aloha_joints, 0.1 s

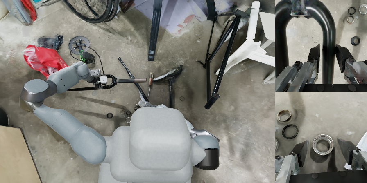R joints -53 69 -27 74 9 -21 -15, 353 66 24, 30 57 -77, 88 -47 0, 58. L joints -31 -34 106 -82 -41 3 43, 439 292 228, -1 -35 -94, -100 -5 2, 26. Camera -19 53 1531, 31 1 -95, 3 -100 0
[-0.548, -0.589, 1.858, -1.440, -0.724, 0.058, 0.752, 0.26, -0.923, 1.203, -0.467, 1.286, 0.151, -0.361, -0.257, 0.57]

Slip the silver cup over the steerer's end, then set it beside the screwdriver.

[-0.548, -0.589, 1.858, -1.440, -0.724, 0.058, 0.752, 0.00, -0.920, 1.212, -0.470, 1.257, 0.149, -0.344, -0.258, 0.53]
